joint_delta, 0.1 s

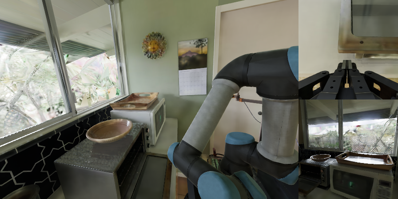R joints -130 -71 118 8 119 -146, 277 358 65, 70 9 -71, 13 -99 0, 1. Camera 228 660 597, 37 -90 -22, -93 -37 -7

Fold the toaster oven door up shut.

R484524495473492487499
